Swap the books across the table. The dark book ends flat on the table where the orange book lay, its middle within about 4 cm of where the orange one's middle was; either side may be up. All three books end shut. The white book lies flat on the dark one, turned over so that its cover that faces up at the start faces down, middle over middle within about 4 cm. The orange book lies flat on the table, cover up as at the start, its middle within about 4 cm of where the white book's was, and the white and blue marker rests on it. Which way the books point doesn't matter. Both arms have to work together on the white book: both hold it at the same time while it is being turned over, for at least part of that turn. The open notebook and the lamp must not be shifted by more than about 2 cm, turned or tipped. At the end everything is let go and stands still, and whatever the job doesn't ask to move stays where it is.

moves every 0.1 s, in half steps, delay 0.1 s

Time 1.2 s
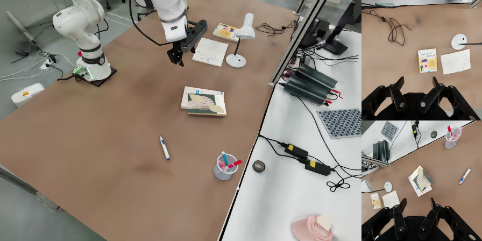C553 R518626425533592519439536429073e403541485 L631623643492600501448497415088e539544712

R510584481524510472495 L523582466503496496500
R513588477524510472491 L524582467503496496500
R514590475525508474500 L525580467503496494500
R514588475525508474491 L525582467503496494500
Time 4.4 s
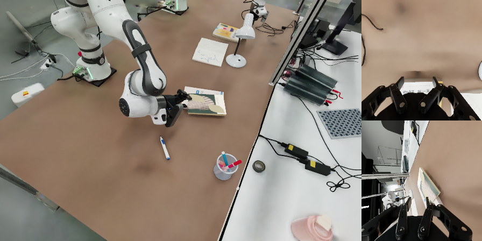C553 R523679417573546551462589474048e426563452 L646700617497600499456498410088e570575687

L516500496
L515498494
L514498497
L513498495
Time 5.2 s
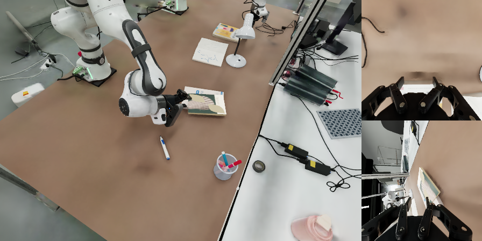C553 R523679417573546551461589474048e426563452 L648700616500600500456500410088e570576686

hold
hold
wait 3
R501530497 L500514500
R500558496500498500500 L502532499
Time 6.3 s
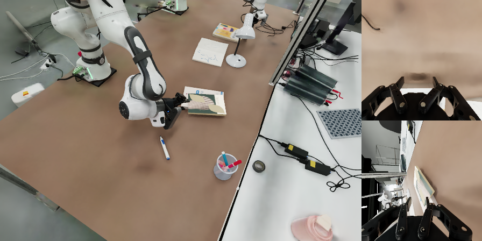C553 R521687418572548551461588473048e428566449 L648707616499600500456500410088e571579685

R529588487 L497534499
R536570491 L494522501
R542548499 L488512506
R546532506 L480504510
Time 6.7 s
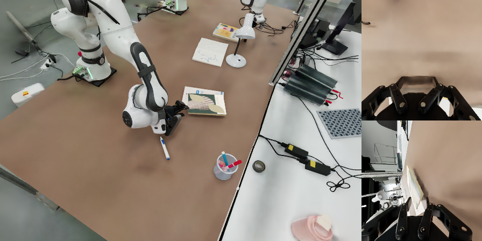C553 R522699418571548552461588473048e432574445 L647712616499600500456500410088e573582684

R548522511 L475500513
R549516513 L470498516
R548514514 L467494519
R548514514 L464492521
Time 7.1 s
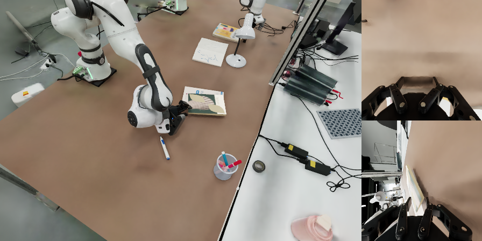C553 R526701420571548552461588472048e434575445 L646713616500600500456500410088e573582684

R538502508505500493500 L463492524
R530490502510500488500 L461492525
R526474498513500482500 L462492526
R522460495518500477500 L462492526503498501500
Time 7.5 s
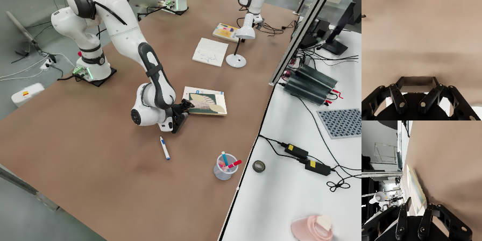C553 R529700423571547552462588472048e435575446 L644714617500600500456500410088e572580685

R520450494519498472492 L465492527503496501500
R519446493522498468492 L465492527
R517448494520498469481 L465492527503496501500
R517454494521500471489 L462492531
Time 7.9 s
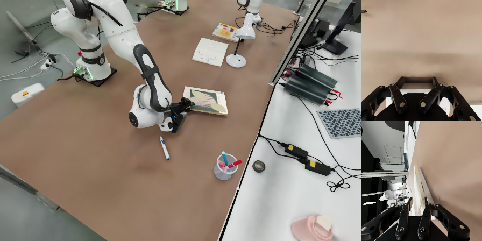C553 R530694423575537555470593478040e433576444 L642714618501600499457500410088e571579685

R517474494516498478473 L457492534504494503500
R517488494512498485484 L453492536502494504500
R514498493510498488472 L451494536502494504500
R514500493508498489487 L450494537503494505500
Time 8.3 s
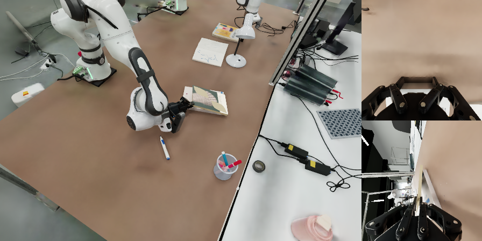C553 R530690423577529556476596483013e431576442 L641713619502600499458500409088e570577685

R515494494506498490488 L450494537503494505500
R515488494506498490489 L449494536503494505500
R515466494506498490489 L449494536503494505500
R515446494506498490490 L447496537503494505500
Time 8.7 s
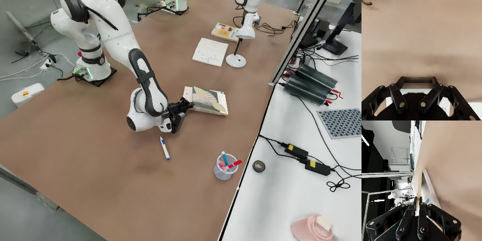C553 R530691423577529556476596483011e431577442 L640713621502600499460500408088e569576686

R514448493506498490490 L446496535503494505500
R511454494507498492490 L446496535503494505500
R509464495508500494490 L446496535503494505500
R505472497508500494490 L444496536503494505500
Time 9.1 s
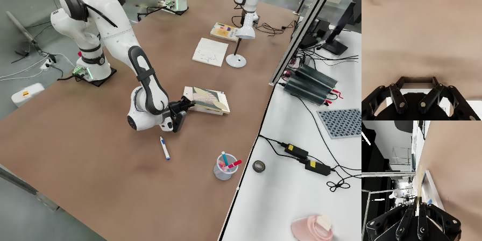C553 R531687422578528556478596482011e431576442 L638713622502600499462500408088e568574687

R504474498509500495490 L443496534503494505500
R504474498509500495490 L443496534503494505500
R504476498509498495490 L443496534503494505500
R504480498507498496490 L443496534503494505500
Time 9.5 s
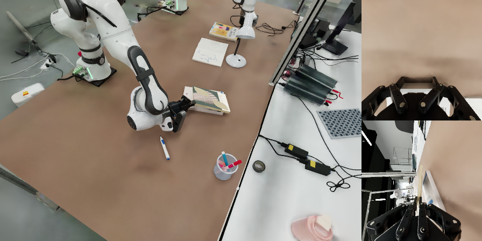C553 R531686422578527556479596484010e430575442 L635713624502600499464500407088e567572687

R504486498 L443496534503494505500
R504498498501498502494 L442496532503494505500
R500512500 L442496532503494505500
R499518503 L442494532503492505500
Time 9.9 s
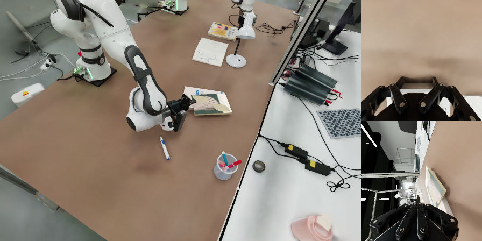C553 R532682421579522557482598487000e429575441 L633713625502600499465500406088e566571688

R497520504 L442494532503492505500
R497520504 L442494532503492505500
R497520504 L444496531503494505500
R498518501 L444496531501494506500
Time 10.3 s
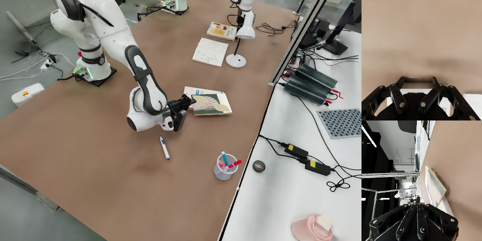C553 R532682422579523558482597487000e429575441 L631713627502600500467501406088e565569688

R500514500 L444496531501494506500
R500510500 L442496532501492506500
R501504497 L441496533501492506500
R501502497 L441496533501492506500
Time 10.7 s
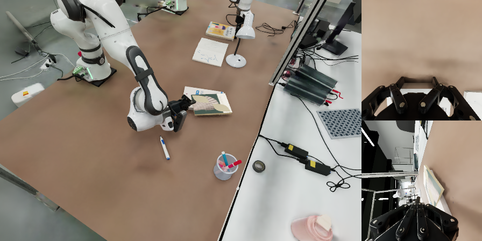C553 R532684422578524558480597486000e430576441 L629713628502600500469500405088e564568689

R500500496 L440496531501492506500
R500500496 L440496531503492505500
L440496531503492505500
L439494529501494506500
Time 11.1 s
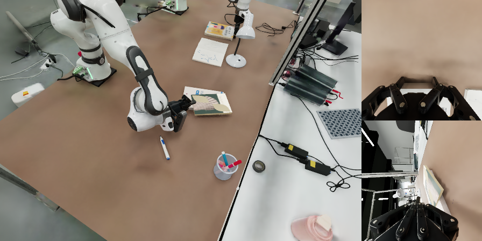C553 R532684422578524558480597486000e430576441 L627713630502600500471500404088e563567689

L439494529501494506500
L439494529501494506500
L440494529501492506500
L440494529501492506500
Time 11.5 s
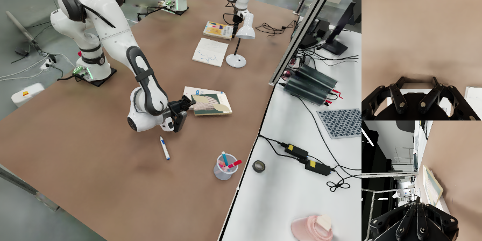C553 R532684422578525558480597486000e430576441 L624713631502600500472501404088e562566690

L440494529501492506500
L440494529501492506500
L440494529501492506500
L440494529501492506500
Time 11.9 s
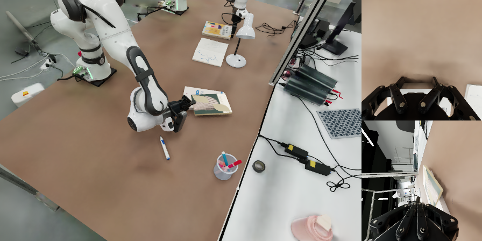C553 R532684422578525558480597486000e430576441 L622713632502600500474501403088e561564690

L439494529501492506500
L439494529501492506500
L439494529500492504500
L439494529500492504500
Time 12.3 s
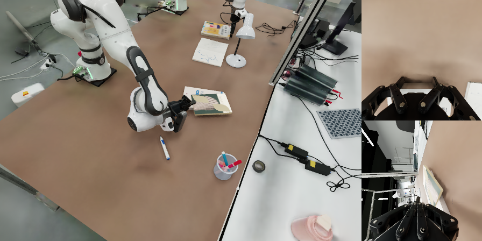C553 R532684422578525558480597486000e430576441 L619713633502600500476501403088e560563690

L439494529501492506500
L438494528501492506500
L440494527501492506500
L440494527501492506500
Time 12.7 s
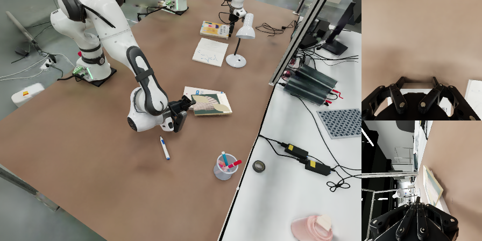C553 R532684422578525558480597486000e430576441 L617713634502600500478501403088e559562691

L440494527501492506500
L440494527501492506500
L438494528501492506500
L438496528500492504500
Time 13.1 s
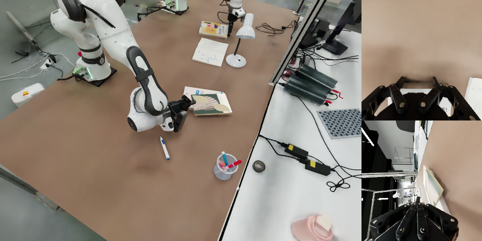C553 R532684422578524558480597486000e430576441 L615713635502600501479501402088e558561691

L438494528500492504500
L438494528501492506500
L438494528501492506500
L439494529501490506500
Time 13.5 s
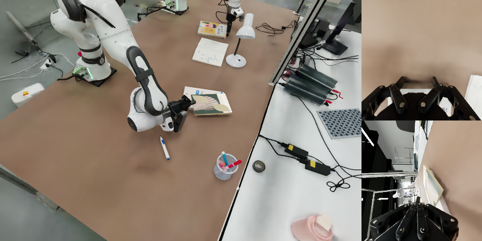C553 R532684422578524558480597486000e430576441 L612713636502600500481501402088e556560691

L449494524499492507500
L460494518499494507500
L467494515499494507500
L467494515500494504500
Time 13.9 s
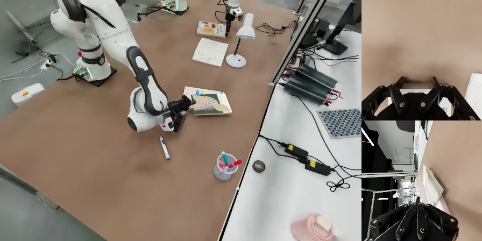C553 R532684422578524558480597486000e430576441 L611713637502600501483501402088e556560692

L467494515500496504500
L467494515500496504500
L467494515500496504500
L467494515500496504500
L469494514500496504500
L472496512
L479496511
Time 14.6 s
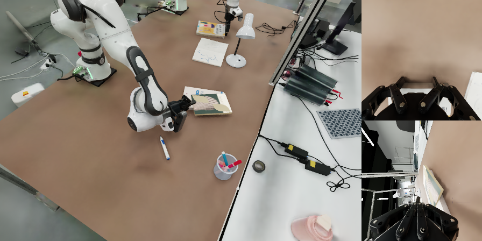C553 R532684422578524558480597486000e430576441 L609713638501600500484501401088e555559692

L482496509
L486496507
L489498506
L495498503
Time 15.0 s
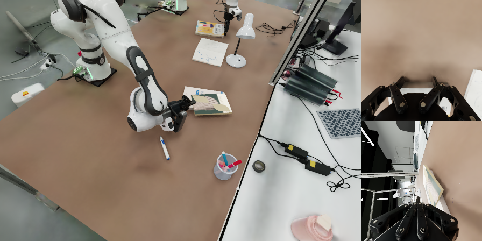C553 R532684422578524558480597486000e430576441 L607713639500600500485501401088e554558692

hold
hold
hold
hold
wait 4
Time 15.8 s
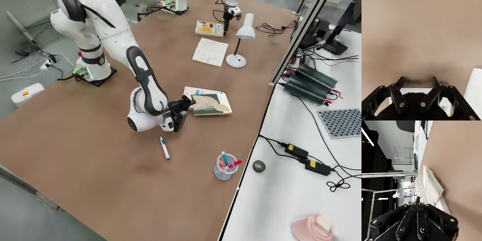C553 R532684422578524558480597486000e430576441 L606712639500600501485501401088e554558693

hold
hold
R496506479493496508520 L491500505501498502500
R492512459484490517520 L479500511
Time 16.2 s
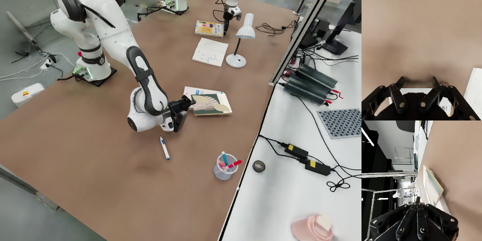C553 R532684422578525558480597486001e430576441 L606712639500600501485501401088e554558693

R490518442479486524539 L474500511501496502500
R495524433476484528526 L469500514500494500500
R503534445478486527528 L467500515500492500500
R507546456481488524516 L466500513500492500500
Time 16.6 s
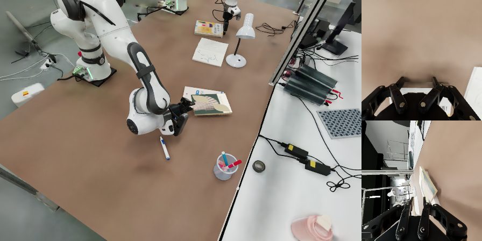C553 R529684414571536561473593476036e430576441 L605712640500600501485501401088e553557693

R511558474487492518508 L468500512500490500500
R511568487490496512500 L470502511499488498500
R512570494495498507500 L471502508499488498500
R511568499497500506500 L471502508499488498500
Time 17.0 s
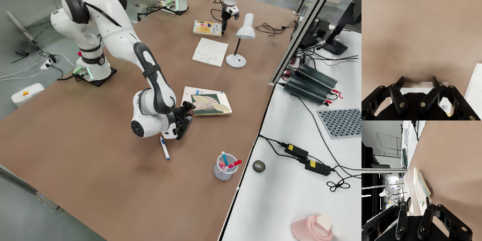C553 R529690411565544562468590470048e433579441 L602712641499600501487501401088e552556694

R513560500 L471502508499488498500
R516554501 L471502508499488498500
R519542502494500501500 L471502508497486499500
R521536505494500501500 L470502507497486499500
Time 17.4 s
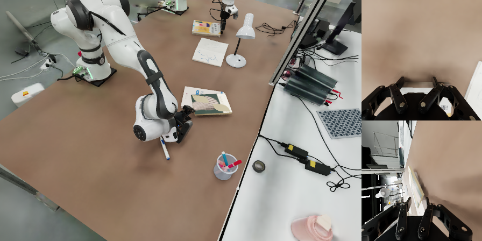C553 R529697411564545562466589471048e435584439 L600712643499600501489501401088e551555694

R523530506493500499500 L470502507499486498500
R524528508495500498500 L468502508499486498500
R522522504495502498500 L467502506499486498500
R518516500494502497500 L469502505499486498500
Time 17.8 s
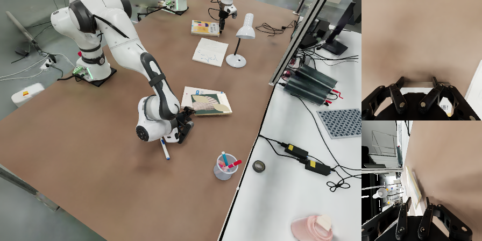C553 R531700413563546563465589470048e436586439 L597712644499600501492501400088e549554695

R516512496494502497500 L469502505499486498500
R515508494494502497500 L468502503499488498500
R515508494494502497500 L470502502497488499500
R514510497494502497500 L470502502497488499500
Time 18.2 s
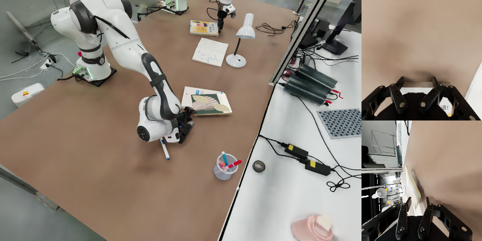C553 R531701413563546562465589470048e437586439 L595712645499600501495501400088e548554695

R512508498 L470502502497486499500
R509506500 L468502503499486498500
R506502499 L467502501499486498500
R505500497 L467502501499486498500
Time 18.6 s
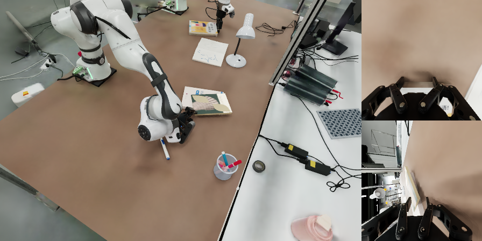C553 R532702413563547561466588467048e437587439 L592712646499600501498501400088e547553695

R504498498 L467502501497486499500
L469502500496486497500
L469502500496486497500
L467500501499486498500
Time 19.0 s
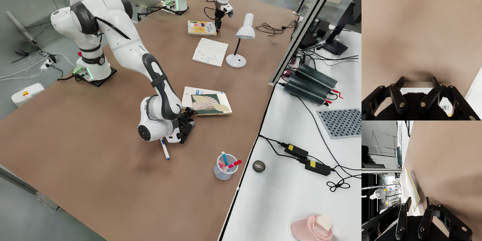C553 R533702413564547561466588468048e437587439 L590712647499600501501501400088e546552695

L467500501499488498500
L467500501499488498500
L467500501499488498500
L469500500497488499500
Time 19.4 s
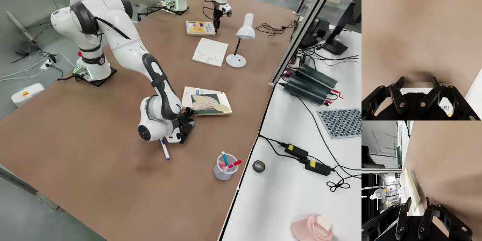C553 R533702413564547561466588468048e437587439 L587712648499600501503502400088e545552696

L470500500496488497500
L468500499496486497500
L468500499499486498500
L467500497499486498500
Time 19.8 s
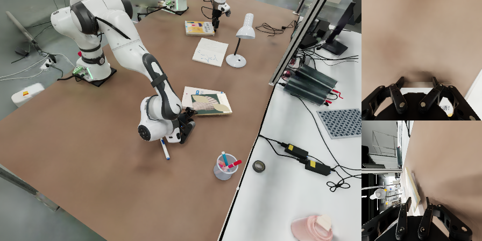C553 R533702413564547561466588468048e437587439 L584712648499600501506501400088e544551696

L469500496499486498500
L469500496497488499500
L469500496496488497500
L469500496496488497500
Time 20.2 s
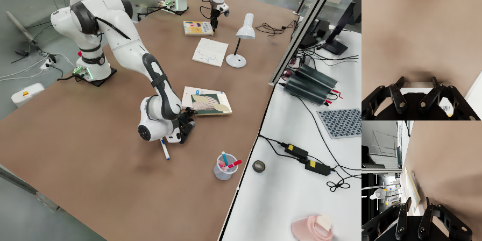C553 R533702413564547561466588468048e437587439 L582712649499600502509502400088e543551696

L467498497496486497500
L467498497499486498500
L469498496499486498500
L469498496497488499500
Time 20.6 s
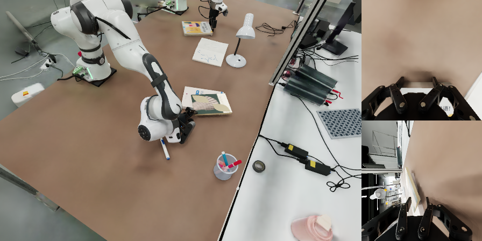C553 R533702413564547561466588468048e437587439 L579712649499600502512502401088e542550696

L469498496496488497500
L469498496496488497500
L466498495496486497500
L468498494496486497500
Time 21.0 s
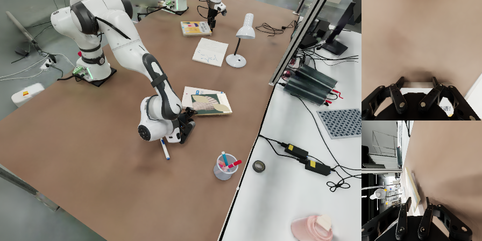C553 R533702413564547561466588468048e437587439 L576712650499600502515502401088e540550696

L469498493496488497500
L469498493496488497500
L469498491497488499500
L469498491499488498500
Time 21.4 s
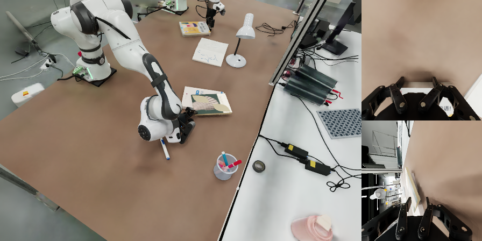C553 R533702413564547561466588468048e437587439 L574712650499600501518502402088e539549697

L469498491498488496500
L467498492496486497500
L469498491496488497500
L469496491496488497500
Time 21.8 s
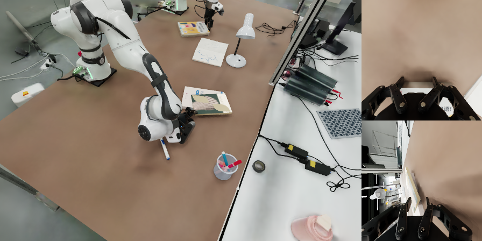C553 R533702413564547561466588468048e437587439 L571713651499600502521502402088e538549696

L469496491496488497500
L468496490496488497500
L469496489496488497500
L469498489496488497500
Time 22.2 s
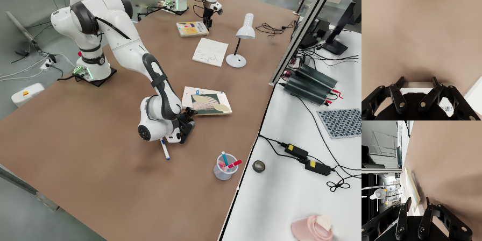C553 R533702413564547561466588468048e437587439 L568713651499600502523502403088e537548697

L469498489496488497500
L469498489496488497500
L468498490496486497500
L468498490496486497500
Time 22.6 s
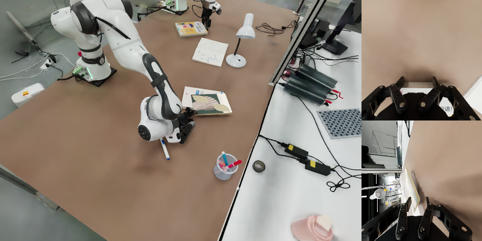C553 R533702413564547561466588468048e437587439 L566713651499600502526502403088e536548697

L469496489496488497500
L471496488496488497500
L471496488496488497500
L473496487496488497500
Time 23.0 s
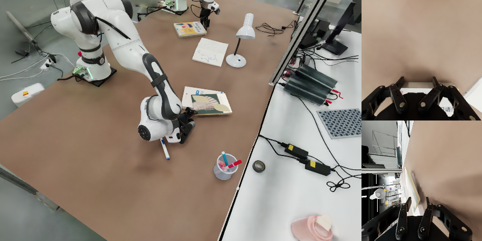C553 R533702413564547561466588467048e437587439 L563713651498600503529503404088e535548696

L472496485494488497500
L472496485494488497500
L472496485494488497500
L472494485496488497500
